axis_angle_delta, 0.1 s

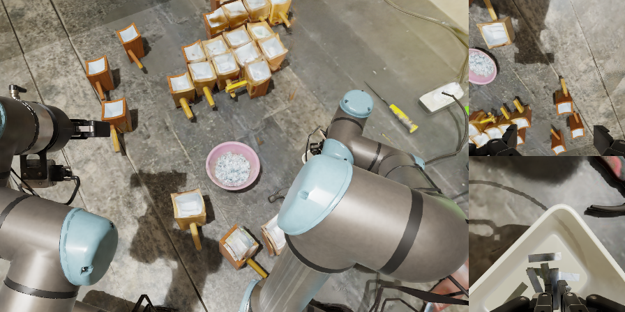R 507 -313 39, -1 0 -100, 13 99 0, 10. L 379 284 443, 50 0 -87, -1 100 0, 88. Camera 29 4 1024, 45 -3 -89, -2 -100 2

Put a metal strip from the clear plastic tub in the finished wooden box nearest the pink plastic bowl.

right position: 0.1 -0.1 4.4; rotation: -0.42 -0.91 0.00 0.2; gripper: 0.0
